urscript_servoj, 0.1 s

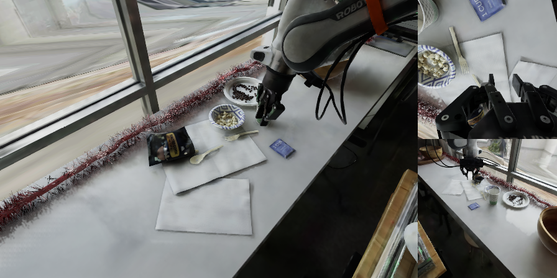R joints 17 6 -13 -130 18 138 -64, 535 70 186, 3 18 -98, -83 56 7, 37. Camera 288 548 669, 47 -47 -75, -70 -71 0
servoj([0.2934, 0.1026, -0.2240, -2.2706, 0.3066, 2.4095, -1.1136])
rq_move(149)

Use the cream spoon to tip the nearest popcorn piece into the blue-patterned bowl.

servoj([0.2828, 0.2716, -0.1796, -2.1334, 0.3796, 2.4394, -1.2965])
rq_move(148)
